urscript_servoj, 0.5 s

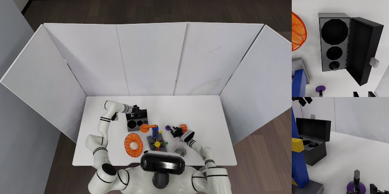R joints 3 118 -98 -53 -66 -39 68, 407 -131 39, 69 59 -43, 64 -77 -2, 24. L joints -47 -99 81 66 122 83 -292, 475 120 194, 28 -49 -82, 96 18 22, 22. Camera -84 42 1311, 52 3 -85, 2 -100 -2
servoj([0.0545, 2.0543, -1.7019, -0.9258, -1.1572, -0.6812, 1.1798]) # right
rq_move(157) # right
servoj([-0.8187, -1.7318, 1.4153, 1.1532, 2.1247, 1.4568, -5.0946]) # left
rq_move(165) # left

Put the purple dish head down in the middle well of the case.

servoj([0.0568, 2.1090, -1.6360, -0.8326, -1.0802, -0.7526, 0.9944]) # right
rq_move(154) # right
rq_move(168) # left
